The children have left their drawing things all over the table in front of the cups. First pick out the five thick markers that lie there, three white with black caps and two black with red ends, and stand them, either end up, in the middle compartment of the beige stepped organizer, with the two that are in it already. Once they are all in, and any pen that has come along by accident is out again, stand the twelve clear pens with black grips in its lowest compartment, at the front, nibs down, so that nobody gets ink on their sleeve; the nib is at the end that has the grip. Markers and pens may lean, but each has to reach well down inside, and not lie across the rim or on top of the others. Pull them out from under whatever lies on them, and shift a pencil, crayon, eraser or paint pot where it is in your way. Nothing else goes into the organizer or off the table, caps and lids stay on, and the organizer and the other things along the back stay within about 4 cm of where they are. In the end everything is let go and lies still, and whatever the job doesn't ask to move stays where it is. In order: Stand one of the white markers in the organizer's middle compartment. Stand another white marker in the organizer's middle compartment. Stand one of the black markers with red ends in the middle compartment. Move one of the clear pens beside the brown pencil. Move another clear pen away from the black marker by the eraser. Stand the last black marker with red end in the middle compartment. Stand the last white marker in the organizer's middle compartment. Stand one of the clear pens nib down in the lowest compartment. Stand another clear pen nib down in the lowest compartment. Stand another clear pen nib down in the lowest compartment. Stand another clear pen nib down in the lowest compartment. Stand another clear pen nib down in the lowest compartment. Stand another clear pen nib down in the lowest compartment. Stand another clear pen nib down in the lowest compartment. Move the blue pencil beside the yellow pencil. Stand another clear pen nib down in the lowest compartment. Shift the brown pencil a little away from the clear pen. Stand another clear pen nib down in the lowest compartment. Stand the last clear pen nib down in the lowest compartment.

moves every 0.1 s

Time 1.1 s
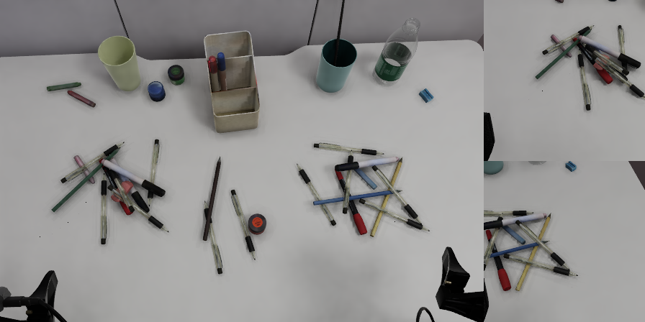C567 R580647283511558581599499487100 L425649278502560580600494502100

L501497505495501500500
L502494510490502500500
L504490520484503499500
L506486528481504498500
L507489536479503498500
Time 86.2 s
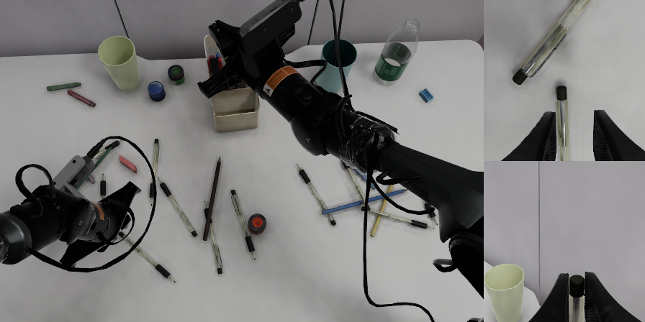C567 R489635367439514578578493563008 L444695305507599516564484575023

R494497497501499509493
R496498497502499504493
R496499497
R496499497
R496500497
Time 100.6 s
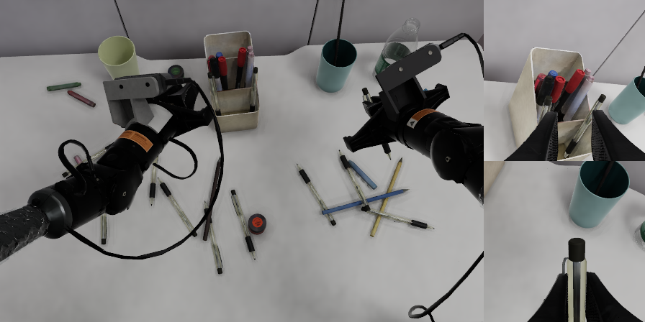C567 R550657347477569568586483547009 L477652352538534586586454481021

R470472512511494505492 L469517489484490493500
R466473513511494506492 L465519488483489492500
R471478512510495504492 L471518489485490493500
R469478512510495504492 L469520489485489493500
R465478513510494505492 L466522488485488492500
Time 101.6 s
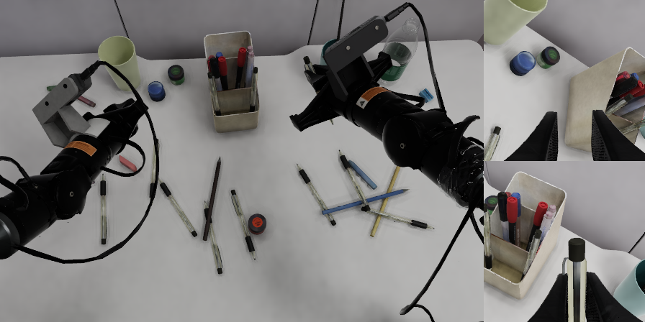C567 R525646355459554574581484557009 L453659346521553582573436522021

R467482512508497506492 L468525487485486491500
R463482513509497507492 L464528486483485491500
R464482513509497507492 L463530485482484489500
R467484512509498507492 L466530485482483488500
R469484511509499507492 L468529485482483487500
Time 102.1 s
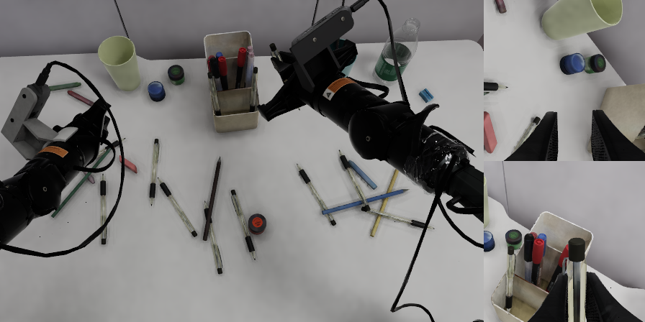C567 R512643359452545575579485559009 L439666343512564576556433548021

R471485509508500508492 L470528486483483487500
R472486509508500508492 L472528486483483487500
R475487508508501508492 L476528487484483486500
R477487508508501507492 L478528487484483485500
R479487507508502507492 L481527488484483484500
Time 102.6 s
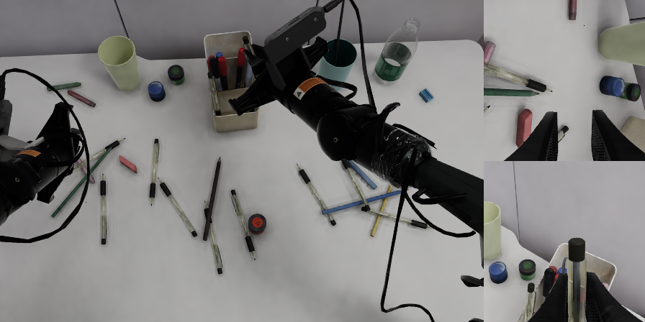C567 R502643362449537578580487559009 L428673339507574567532435568021

R481488507507502508492 L482525489485483484500
R482489506508503507492 L484523491486483483500
R483489506508503507492 L486522491486484483500
R484488505508504507492 L488520492486484482500
R487488505508504507492 L489519492487484482500
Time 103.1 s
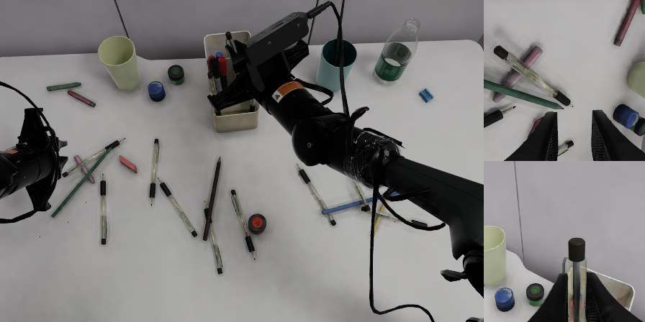C567 R495643364450528582583491554009 L420680337509582556498444583021

R488488504508504506492 L491519492487484481500
R489489503508505506492 L492519492488484481500
R489489503508505506492 L494517492488484480500
R490489503508505506492 L495516492489484480500
R492489503508506506492 L497515493489484479500
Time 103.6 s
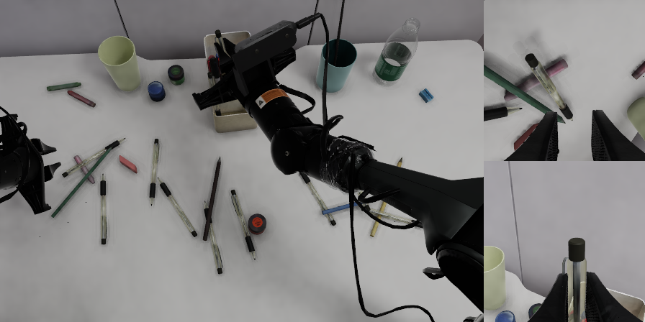C567 R491643366454520586587493548009 L415685335516586549467458584021

R493489502508506505492 L498513493490485480500
R495489501507505504492 L501510494492490485500
R496489501507505504492 L502510494492490484500
R495489501508505504492 L501510494492489482500
R496489500507504504492 L502509495493491485500
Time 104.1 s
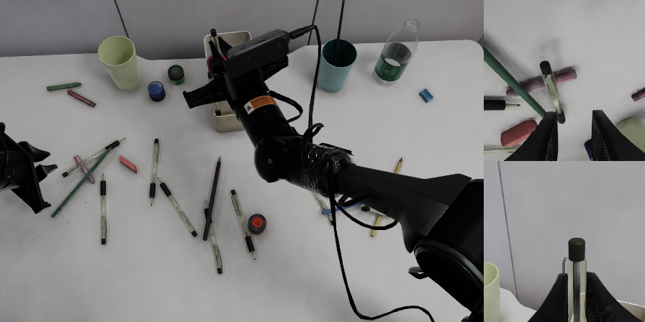C567 R489644366459513590591494542009 L412687334524586546446472579021

R497489499505503503492 L503508495493490484500
R499488499504501502492 L503509495492488481500
R499488499504501501492 L503507495493491484500
R499488499504500501492 L505505496495495489500
R499488499504500501492 L506504497497498494500
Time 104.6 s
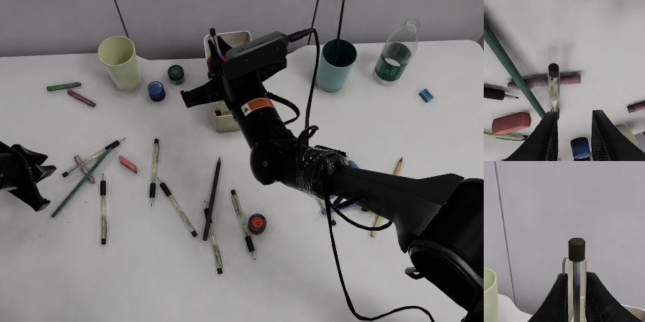C567 R489643367460511591591494540009 L412689333530584545434484574021

R499490499503500501492 L506504497497499495500
R498492499 L506504497497499496500
R499494499 L506504497497500496500
R499496499 L505503497498500496500
R500497499 L503502498
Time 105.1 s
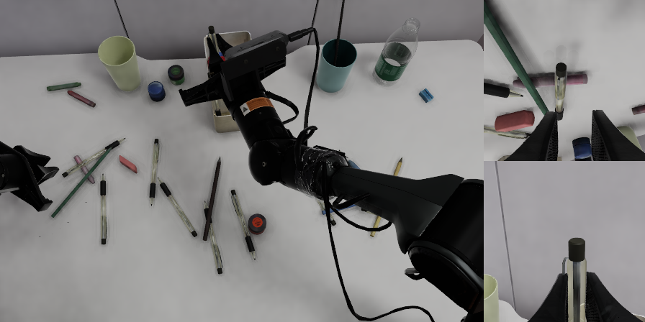C567 R488642366460509591591494540009 L413690333533584543433488573021

R500498500 L502501499
hold
hold
hold
R500509500500501500492 L501511501497501499500
R500517501500502500492 L503522502494501497500
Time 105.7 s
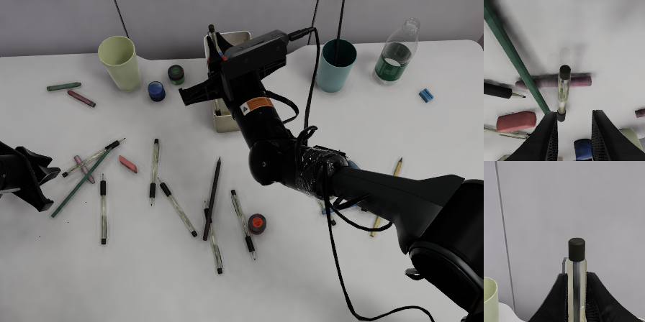C567 R488641367461508592592494540009 L413692333534584542433491573021

R499531501499503500492 L506526505494502497500
R499544501498504499492 L508525506494503497500
R499552500498504499492 L509519507496504498500
R500554499498505499492 L509515507497504499500
R500551498498504500492 L508510505498504499500
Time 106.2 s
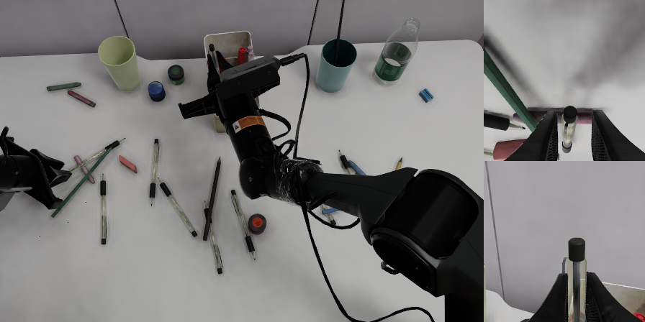C567 R487655367466507594593492535009 L415701335539586534434500575021

R501548496498504500492 L507508504499503500500
R502543496498503500492 L505504502
R502539496498503500492 L504502501
R502534496498502500492 L502501501500502500480
R502530496 L502501502500502500480
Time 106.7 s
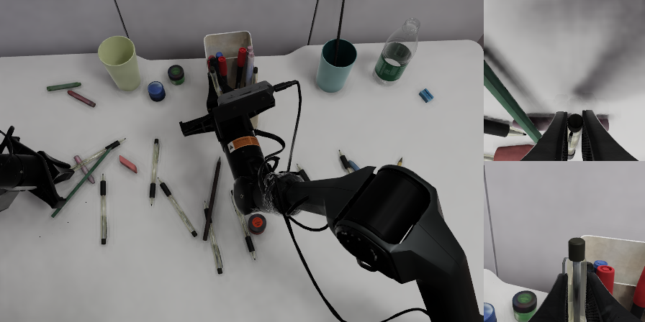C567 R487668366469507595594492532009 L416703336540586533435501576009

R503525497 L502501501500502501493
R502522498498502501492 L502501500500501501493
R502520497 L500495499502501504493
R501519497 L498489498504502507493
R502515498498501500514 L497483497507502513493
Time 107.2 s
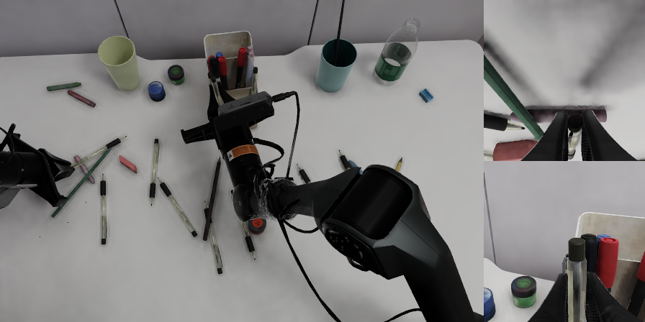C567 R487674365470507595595492531010 L417700336538586535436497577008

R502512499498501500513 L497480496509503518493
R502509500499501500509 L497481496510504520493
R502509500 L496482496510504521493
R503503497 L495483497510504521493
R503498493499500501500 L495484498511504521493
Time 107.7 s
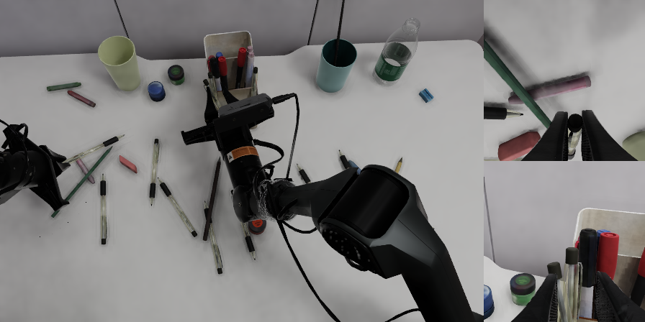C567 R487675365470507595595491531020 L417692336518588545446471579008

R505486487499499502500 L496485498511505520493
R508475483500499503500 L496485498511505520493
R511469479500498503500 L496485499511506521493
R513468476500498502500 L496484500512507521493
R510480482 L496488500509504514493
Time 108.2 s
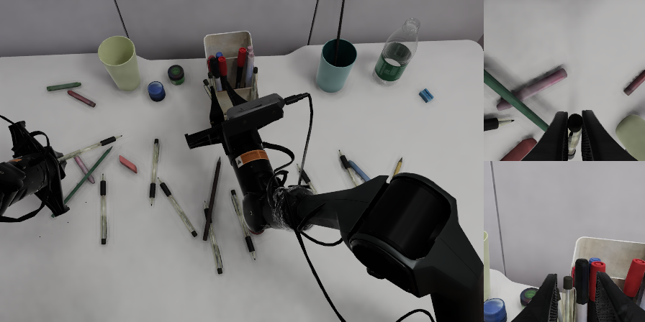C567 R490662358467505594594494533020 L417687335500583556463448577008

R517490480497499499500 L496489500508504513493
R526498476495499497500 L496489500508504513493
R523502481495499497500 L497491500506504511493
R523505481494499497500 L503480502508508509493
R526508480493498496500 L510469504509512507493
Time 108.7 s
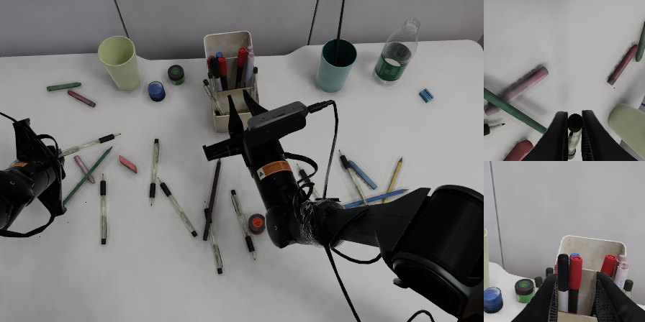C567 R498659350466508594593492535020 L417682336495577563475438574008

R525509481493498496500 L512469504509511506493
R527512481493499496500 L517469505508515507493
R531515480492499496500 L522467506508517507493
R527514484492500496500 L519471506507515507493
R529516483491500496500 L522469508508516507493
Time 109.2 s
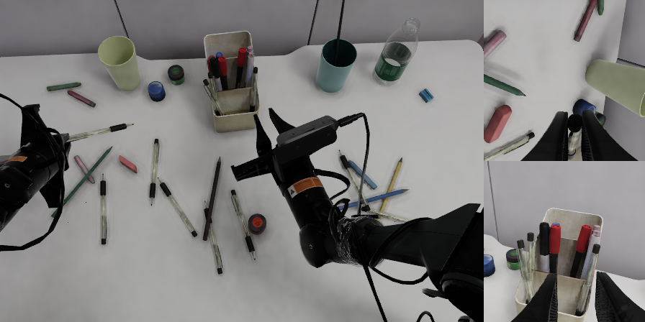C567 R509660343465516592592490537020 L425671338503570571493429570008

R531518481491500495500 L525467510509517508493
R527517484492500496500 L521472509508515507493
R528519484491500496500 L523472509508516508493
R531520482490500496500 L527471510508517508493
R527519484491501497500 L524474508507515507493
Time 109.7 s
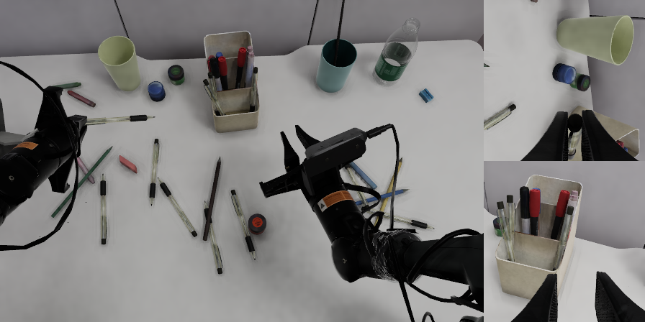C567 R520664337466526590592488538020 L435661342514565575513424564008

R528521483491501497500 L526473509507516508493
R530522482490502496500 L529473510508517509493
R527519484491501497500 L524476509507515508493
R526520485491502497500 L526478510507515508493
R527521484490502497500 L530478511507517509493
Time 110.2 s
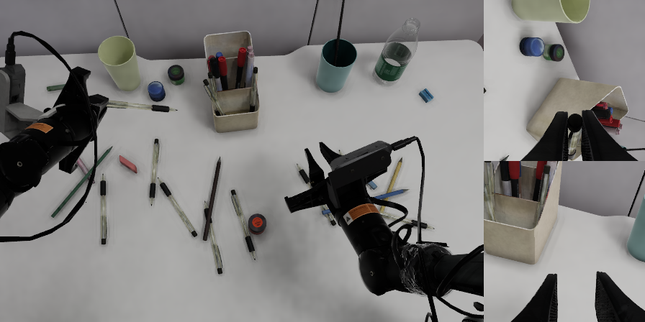C567 R530669332469534589592488537020 L446652346524561576532421553008

R523519486491502498500 L527482509506514508493
R523519486491502498500 L529482510506515509493
R523519485490502498500 L532482511506516509493
R520518487491502498500 L528485510505514508493
R519519486491502498500 L530485510506515508493
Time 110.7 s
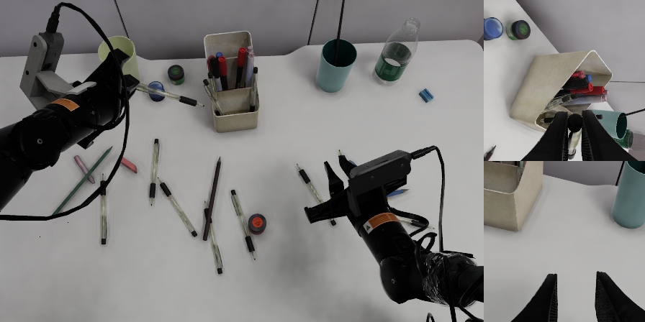C567 R538674328472543586593489536020 L458646351534559573549422539008

R520519486491503499500 L533484511507516509493
R518517487491503499500 L529485510507514509493
R517517488491503499500 L532485511507514509493
R517517487491503499500 L534486512508515510493
R515516488492502499500 L529488510507513509493
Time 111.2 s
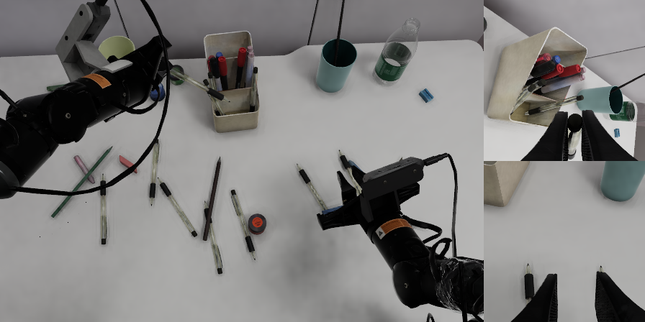C567 R544677325475548584594490534020 L470641355542558570562426524008

R516516488491502500500 L531488510508515511493
R517517487490503500500 L534488512509516512493
R513515488491502500500 L525490509507513510493
R513515488491502499500 L525491508508513511493
R514515488491503499500 L528491509509515512493
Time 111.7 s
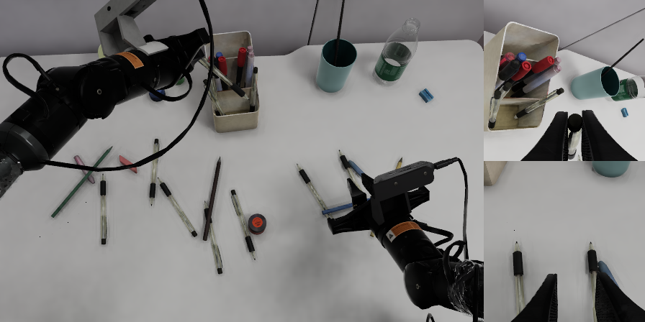C567 R549680322477555580594493532020 L484638359548559565575434503008

R515517487490503500500 L531490511511517515493
R515517486489503500500 L531491510512517516493
R514516486489503500500 L528493509512517518493
R512516486489503500500 L525494509512517518493
R512515487489503500500 L522495508512516518493
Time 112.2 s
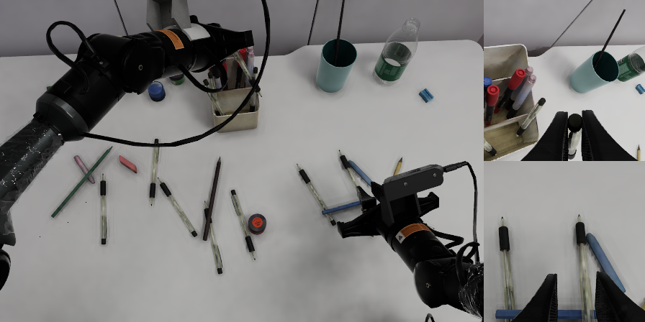C567 R553684320480563575596496529020 L496637364551562560585453476008

R511514488489502500500 L519495507511515518493
R508512490492501500500 L512495505509510512493
R506510492492501500500 L510496504509510512493
R506508494493501499500 L510495505509509512493
R506508494493502499500 L509495504508508511493
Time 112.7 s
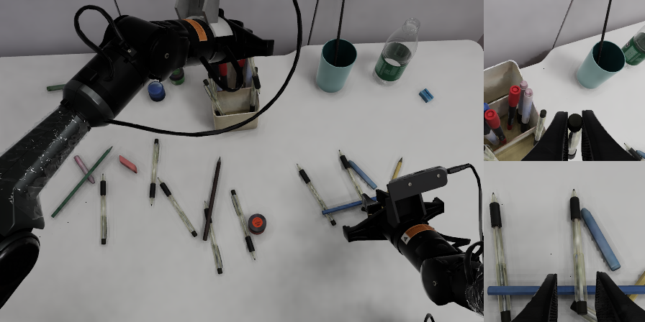C567 R556686317481569570596497529020 L502637365548566558587472459008

R506507494493502499500 L508495503508508511493
R506507494493501499500 L507496503508509512493
R507507495493501499500 L507495504508509512493
R506507494492501499500 L507496504509509513493
R506507494492501499500 L507496504510510515493
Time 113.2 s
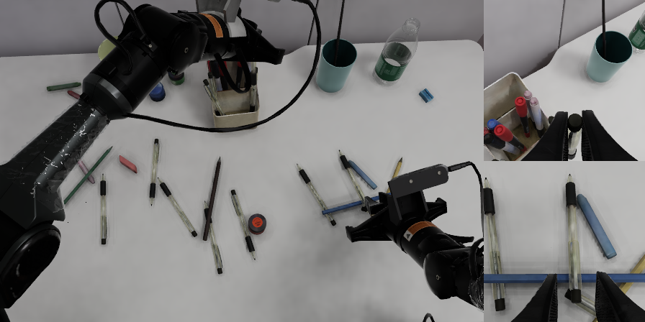C567 R557688316482574565596498529020 L505637366544569557584490447008

R505506494493501499500 L505496503508508512493
R504506495495501500500 L503495502505505507493
R503505496496501500500 L501495502503502503493
R502504497497501500500 L500494502503501501493
R502504496497501500500 L500494502
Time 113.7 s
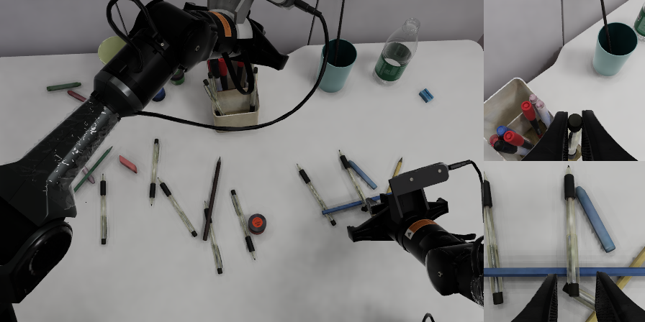C567 R558688316482576563596498529020 L506638367542571557581499442008

R502504496497501500500 L500494502
R502503497 L501494501
R502502498 L501495501
L501495501
L500495501
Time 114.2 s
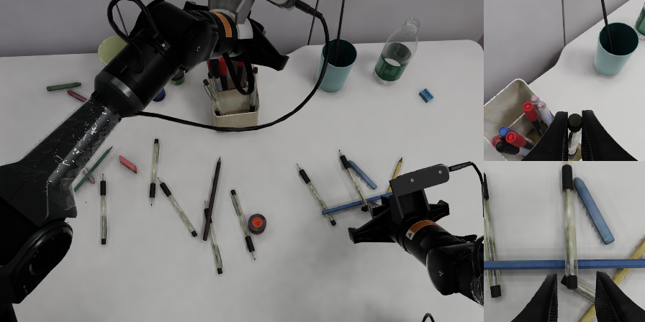C567 R559689315483578561596498529020 L506638367542570558581500441008

L500496501
L500497501
L500497500
L500498500
hold
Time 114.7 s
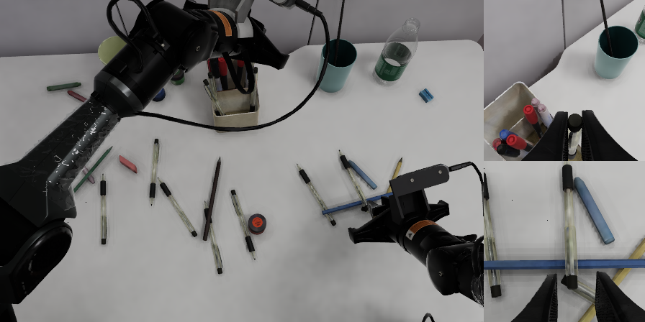C567 R559689315483578561596499529020 L506637367542570558581500441008

hold
hold
R497510505495501499500 L500508501
R495519509490502498500 L500517501
R495526511487503498500 L500532501
R495528510487502498500 L500544501
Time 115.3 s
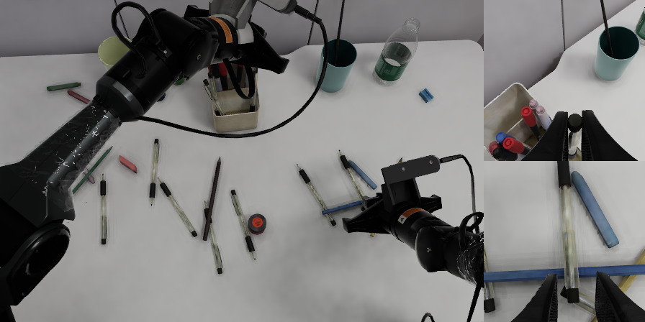C567 R558694319486583554597500525020 L507641367543568559581500441008

R495525508489501498500 L499550501
R496521506492499498500 L499550502
R497516503494499498500 L499550502
R497513501496499498500 L498551501
R498509500497499499500 L498547500498499502493
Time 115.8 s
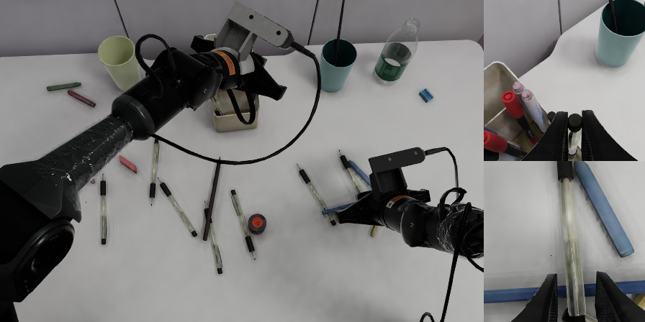C567 R557700321488588546597500524020 L508657367543568559580501441008

R498506499 L497543499497499502493
R498504499499499499479 L497536499
R498504499499499499479 L497532499
R499504499499499499492 L497529499
R499504499499499500492 L497527499
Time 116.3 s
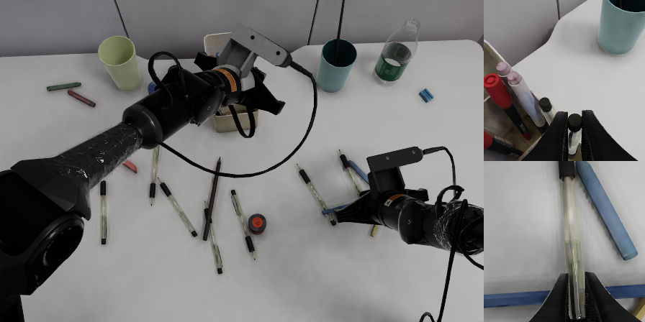C567 R556701322489588546597500525008 L508667367543568559580501440008

R500498497496500501492 L496525498
R500491495494501503492 L496524498
R500483494489501506492 L496520498497499501514
R501477495487502508492 L496518498497499501514
R501473497484503509492 L496515498497499501510
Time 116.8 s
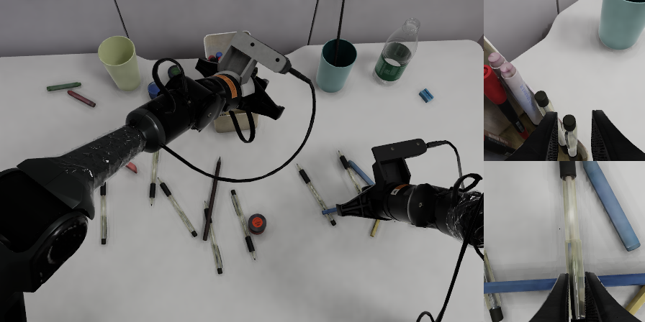C567 R556696321483592535597509523008 L508670367543568559580501440021

R501471497482504509492 L496514498
R501472497482504509492 L493509495
R501473497482505508492 L490504491498499501500
R499478498490497502492 L485490485499500500500
R498483500498489498492 L482475482501499498500
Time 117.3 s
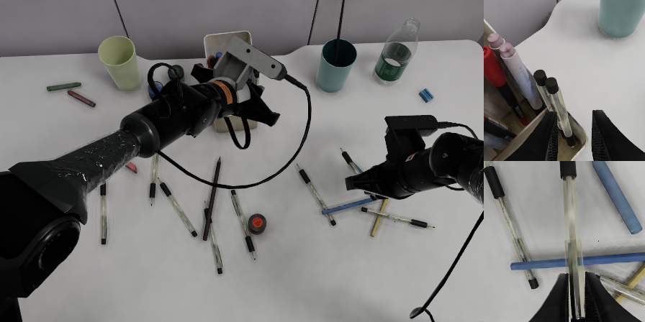C567 R555686322475596516596522517008 L505669363543569558580501440021

R499490499502488496493 L486475486
R499489501505484495493 L489483486502502502500
R497486502506480494492 L490492484503506508500
R496482503508477492493 L489499478503509513500
R495480504509476492493 L490501474503512516500
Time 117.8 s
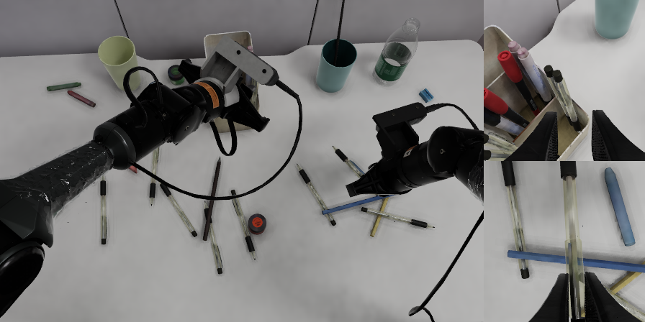C567 R555682322479596517590513541008 L502661357543568560576509435021

R494478504510477492493 L490504469503513517500
R493478505510477492493 L490506467502513517500
R492477506510477492493 L490508465502513517500
R492476506510477492493 L490510464501513517500
R491475507510477492493 L490512463501513517500
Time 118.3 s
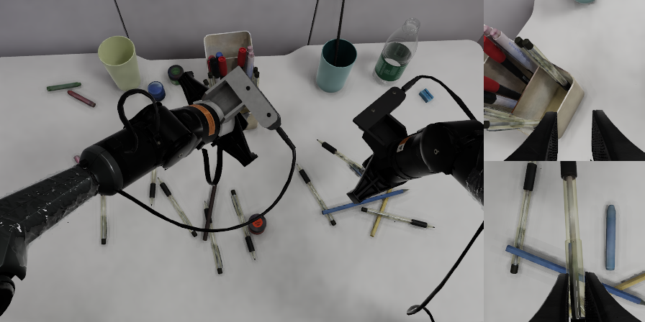C567 R551675325482595523574497568008 L499661345539573556558527423021

R490474507510477491493 L490514462501514517500
R488474508511477491493 L490516462501514517500
R488474508511477491493 L490517463500514517500
R487474509511477491493 L490518463500514517500
R486473510510478491493 L490518464500514517500
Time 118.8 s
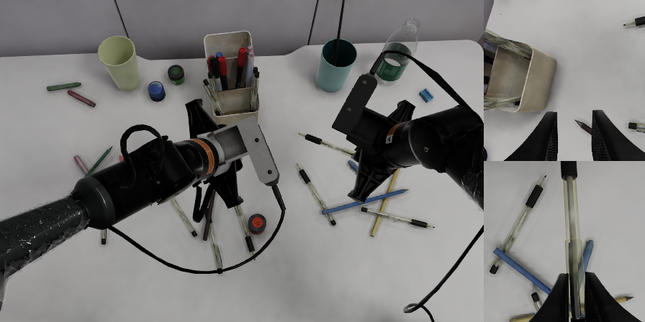C567 R547667328484594531551481584008 L498664332535579551537538415021

R485473511510478491493 L490519464501514516500
R484473511511478491493 L490519465501514516500
R483475512511478490493 L490520466501514516500
R482476512510478490493 L490520466501514516500
R480476514510479489493 L490520468501514516500
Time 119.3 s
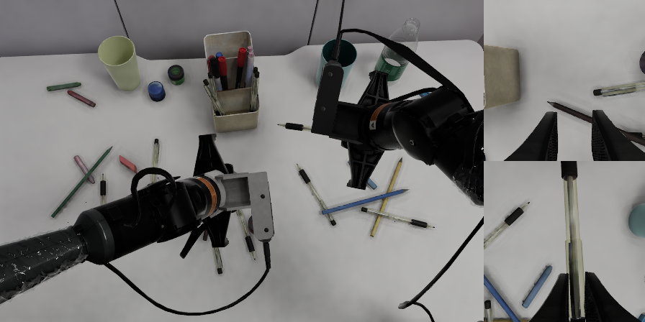C567 R538655334483590540517462591008 L496671317530584545508545411021

R479477514510479489493 L490520469501514516500
R477477515510479488493 L490519472501514516500
R476478516510479488493 L489518473502514516500
R474478518510480488493 L489518475502514516500
R473479519510480488493 L489518476503515517500
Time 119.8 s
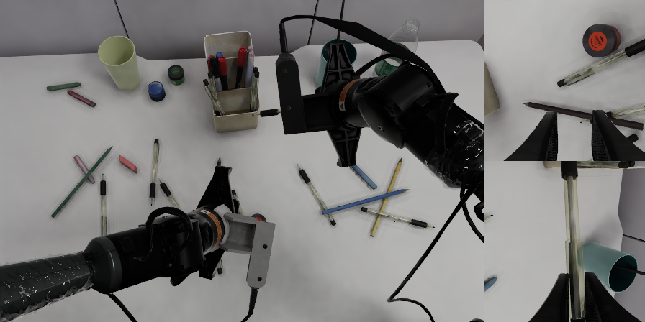C567 R527647341483586548484449585008 L496676306524587542481547414021

R472480519510480487493 L489518478503515517500
R471481519510481486493 L488518479504514517500
R472483519510481485493 L488519480504514517500
R472485519510482485493 L488519481504514517500
R474487518510482485493 L488519483504514517500
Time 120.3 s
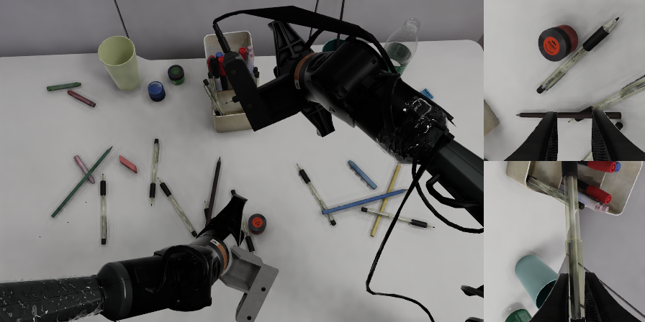C567 R514641349484582556453444568008 L495680297519589542455546423021

R475488518510483484493 L488518484505514517500
R477490517510483483493 L488517485505514517500
R478491516510484482493 L487516487506514517500
R480493515509484482493 L487516488506514517500
R481494514509485481493 L487515489507514517500
